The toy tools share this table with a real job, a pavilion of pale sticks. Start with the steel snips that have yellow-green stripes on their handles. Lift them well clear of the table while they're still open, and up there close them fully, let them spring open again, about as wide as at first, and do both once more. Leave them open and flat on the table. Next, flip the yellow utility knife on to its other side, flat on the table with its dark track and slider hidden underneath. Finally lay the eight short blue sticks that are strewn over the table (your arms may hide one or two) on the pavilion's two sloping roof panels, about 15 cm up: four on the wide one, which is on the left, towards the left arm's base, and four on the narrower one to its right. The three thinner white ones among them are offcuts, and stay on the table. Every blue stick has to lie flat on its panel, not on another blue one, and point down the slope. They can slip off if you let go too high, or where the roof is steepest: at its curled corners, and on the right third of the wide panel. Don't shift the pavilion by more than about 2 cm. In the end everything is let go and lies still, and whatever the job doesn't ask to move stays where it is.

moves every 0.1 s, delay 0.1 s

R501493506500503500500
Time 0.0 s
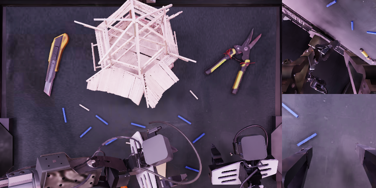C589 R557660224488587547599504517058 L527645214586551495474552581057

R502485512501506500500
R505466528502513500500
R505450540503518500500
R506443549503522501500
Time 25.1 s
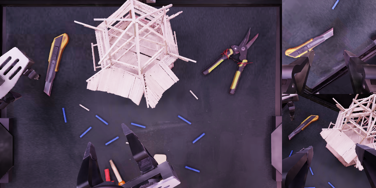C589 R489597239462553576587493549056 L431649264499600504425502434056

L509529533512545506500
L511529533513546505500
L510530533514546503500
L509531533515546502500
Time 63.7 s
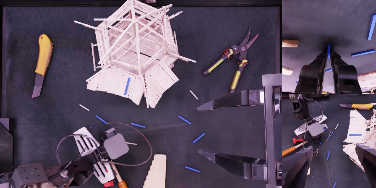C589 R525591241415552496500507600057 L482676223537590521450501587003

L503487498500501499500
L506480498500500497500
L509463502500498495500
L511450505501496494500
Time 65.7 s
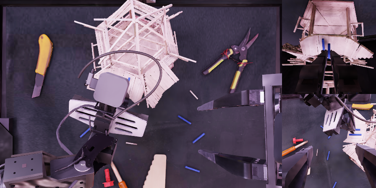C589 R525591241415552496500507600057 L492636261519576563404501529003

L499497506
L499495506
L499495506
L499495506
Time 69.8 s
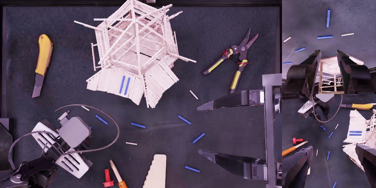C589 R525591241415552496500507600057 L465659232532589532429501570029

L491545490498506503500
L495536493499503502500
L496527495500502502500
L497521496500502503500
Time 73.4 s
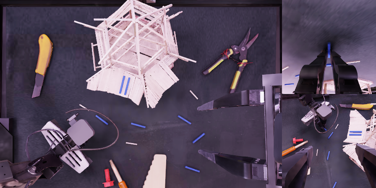C589 R525591241415552496500507600057 L462676230532590528433501575003

L504491498500500499500
L506485499500500498500
L509471502501499497500
L513457506501497495500
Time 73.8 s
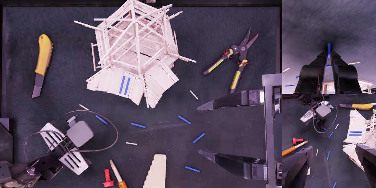C589 R525591241415552496500507600057 L461675228531591528434500575003

L517440513503491494500
L519429518504486494500
L521425521506484494500
L522425522507483494500
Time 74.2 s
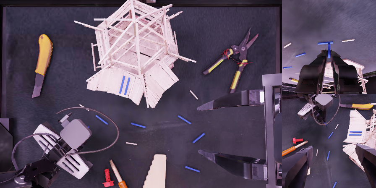C589 R525591241415552496500507600057 L465658232530589534426499567003

L524426523507483493500
L525427524507483492500
L530439534508483492500
L534453542509482493500
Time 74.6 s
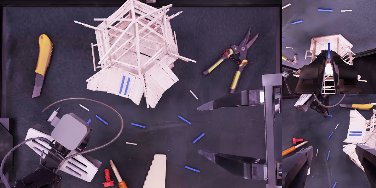C589 R525591241415552496500507600057 L474634240527584548413499550003

L537474552509483494500
L537487559509483495500
L531499553507487496500
L524503545506490496500
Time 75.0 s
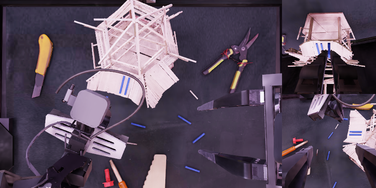C589 R525591241415552496500507600057 L484631253520579558406499535003

L516503531505494496500
L509501521504497496500
L505498515503498497500
L503498512502499497500
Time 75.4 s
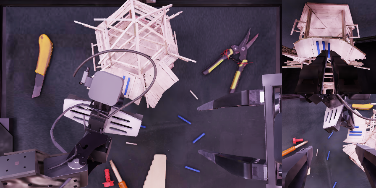C589 R525591241415552496500507600057 L489636261518577561404499529003

L500496512502498498500
L499495512
L499493511
L498492510
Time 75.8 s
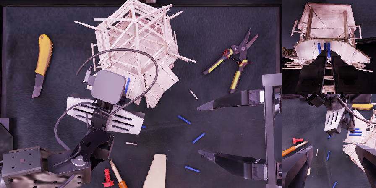C589 R525591241415552496500507600057 L490638261519577561404500529003

L498491510
L498491510
L498491510
L499492508
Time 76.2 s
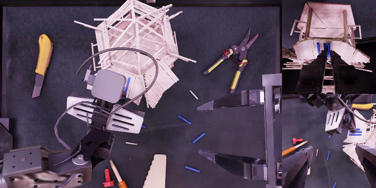C589 R525591241415552496500507600057 L490638262518577562404500529003

L500493505
L500494502
L500494501
L501495500
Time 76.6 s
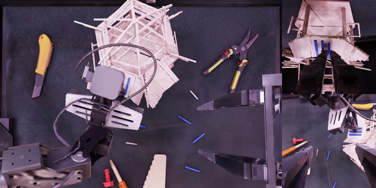C589 R525591241415552496500507600057 L489637264518576563404499528003

L501496500
L501498500
L501498500
hold
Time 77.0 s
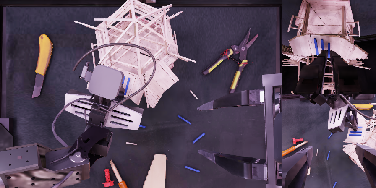C589 R525591241415552496500507600057 L489637264518576563404500528003

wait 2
L501499500500501500506
L501499500500501500506
L501500500500500500505
hold
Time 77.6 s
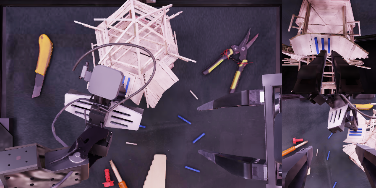C589 R525591241415552496500507600057 L490636264519576563404501528007

hold
hold
L500498499
L501495499500500499500
L500487496500499498500
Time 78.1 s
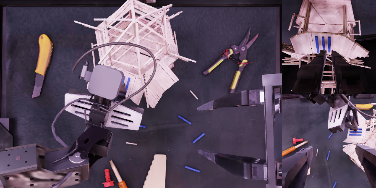C589 R525591241415552496500507600057 L490635264519575563404501528008

L500479493
L489479478497491499521
L480484463495484501521
L470491445493475502513
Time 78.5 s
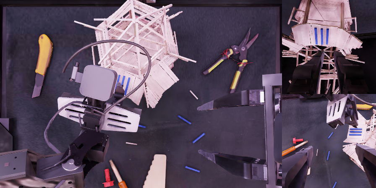C589 R525591241415552496500507600057 L487630261515576563402503520022

L463495436492470502500
L460507441491465501500
L460518449490463500500
L463541471490462500500
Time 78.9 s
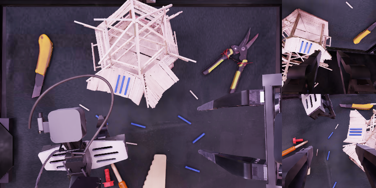C589 R525591241415552496500507600057 L475629242492582556402504480029

L465561487490463500500
L467575498491464500500
L467579503492464500500
L476572502493471501500
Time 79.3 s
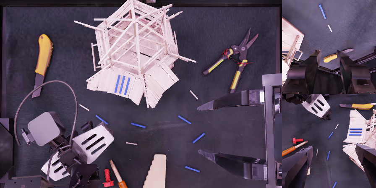C589 R525591241415552496500507600057 L465646237476589539422506438029

L485564501494478501500
L493545499497488502500
L496531498498495503500
L495519497499499504500
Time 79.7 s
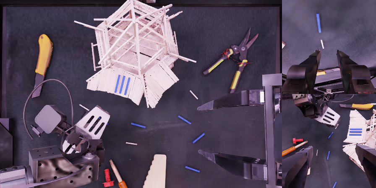C589 R525591241415552496500507600057 L463664239471592528439505421029

L494513497499499504500
L493509498499499504500
L493507498499499503500
L494507498499499503500
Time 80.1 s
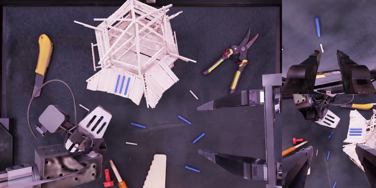C589 R525591241415552496500507600057 L463666238470591528439504421029

L493507498499499503500
L494505499500499503500
L494504500
L496502500
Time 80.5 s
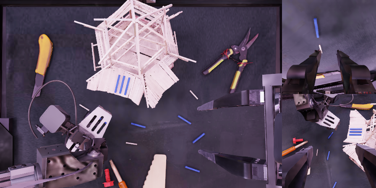C589 R525591241415552496500507600057 L463667238469591527439503421029

L497502500
L498501500
hold
hold
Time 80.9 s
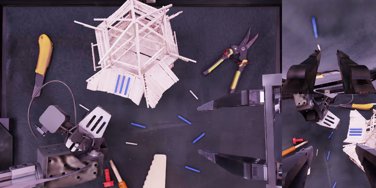C589 R525591241415552496500507600057 L462668238468591527439502421029

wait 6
L504502500
L508503500
L519506501
L530509501
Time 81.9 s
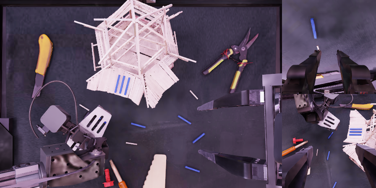C589 R525591241415552496500507600057 L462669238466590527439501420029

L531510501
L527511501
L519510500
L512511499
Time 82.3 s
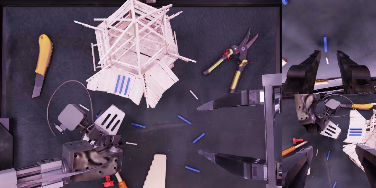C589 R525591241415552496500507600057 L470674239466590527440501420029

L509507499
L507504499
L507502499
L507503499
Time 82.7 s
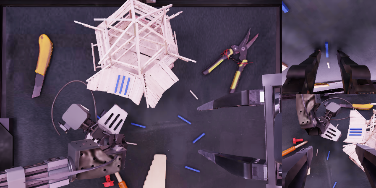C589 R525591241415552496500507600057 L471676239466590527439501420030

L506503499
L506503499
L506503499
L506503499
L506503499
L506503499
L506503499
L506503499
L506503499
L506503499
L506503499
L506503499
L506503499499500498475
L506503499499500498475
L507501500500500497486
L500500500500500500500
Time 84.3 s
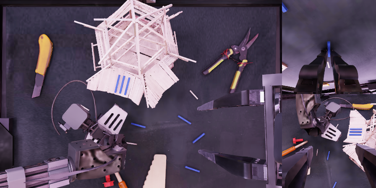C589 R525591241415552496500507600057 L470676239465590527439500421004

L500500500
hold
hold
hold
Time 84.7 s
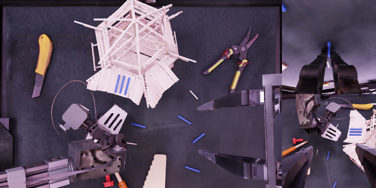C589 R525591241415552496500507600057 L470676239464589527439500421003

L502500500
L502500500
L502500500
L502500500
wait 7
L501497500500500498500
L501494500
L499484497500500497500
L496473494500501496500
L497453494501510498500
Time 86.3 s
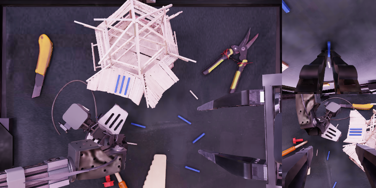C589 R525591241415552496500507600057 L471673239467590527439502421003

L496440494503519501500
L501428500506529503500
L508422505508535503500
L509421510509537502500
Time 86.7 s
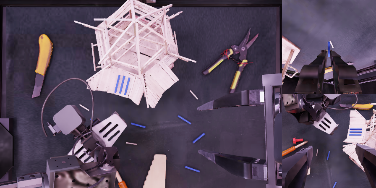C589 R525591241415552496500507600057 L471656239472588537421501439003

L507422511509536501500
L511433520510537500500
L516444529510538499500
L524467542510536498500
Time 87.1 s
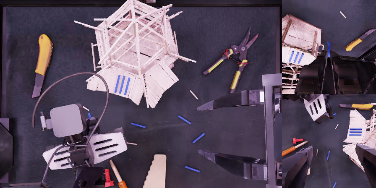C589 R525591241415552496500507600057 L476632245493583556401500489003

L528484553510533497500
L523501552508526497500
L518508544507520497500
L510510525504511498500
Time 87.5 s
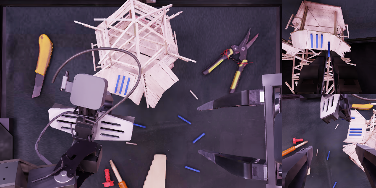C589 R525591241415552496500507600057 L485631261516578561403502523003

L504512513502505499500
L501511505
L500511503
L498507503
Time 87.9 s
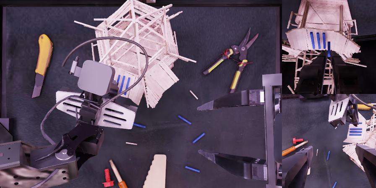C589 R525591241415552496500507600057 L487634264520577561404503528003

L498505503
L498504502
L498502502
L497501501
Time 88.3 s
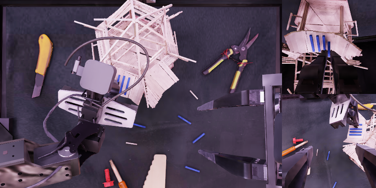C589 R525591241415552496500507600057 L487635265520577560404503528003

L497501501
L497501502
L497501501
L498500501
hold
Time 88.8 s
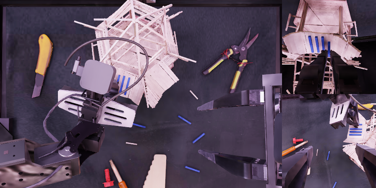C589 R525591241415552496500507600057 L487636265519577561404502528003

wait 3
L500500501
L500501501
L501500501500500499506
L501500500500500499506
hold
